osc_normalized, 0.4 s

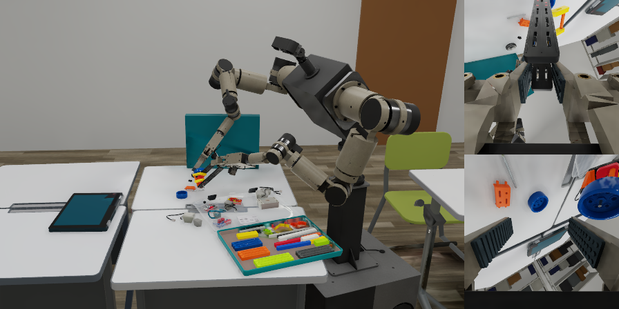R 527 -147 102, 70 32 -64, 8 85 52, 65. L 477 4 177, 40 -85 -34, 87 24 42, 23. Camera 993 1618 833, -32 -88 -34, -94 34 0

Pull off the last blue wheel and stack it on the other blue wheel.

[-0.044, 0.007, 0.069, 0.188, 0.074, -0.165, -0.76, 0.022, -0.073, -0.022, -0.017, 0.016, 0.014, 1.00]
